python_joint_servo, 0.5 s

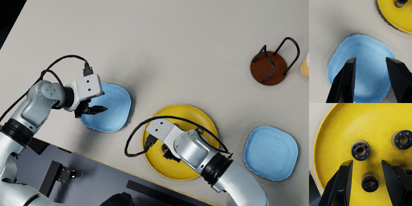R joints -85 -25 74 8 59 74 20, 271 24 45, 5 25 -97, 98 -19 0, 35. L joints -30 79 -21 2 -42 29 -53, 295 227 103, 40 -54 -74, -79 -61 1, 38. Camera 89 -7 1017, 27 12 -96, 41 -91 0
right.servo_j([-1.492, -0.431, 1.285, 0.135, 1.023, 1.290, 0.354])
right.gripper.move(0.035)
left.servo_j([-0.515, 1.373, -0.374, 0.040, -0.738, 0.504, -0.926])
left.gripper.move(0.038)

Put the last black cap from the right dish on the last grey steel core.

right.servo_j([-1.468, -0.994, 1.228, -0.185, 0.998, 1.034, 0.591])
right.gripper.move(0.036)
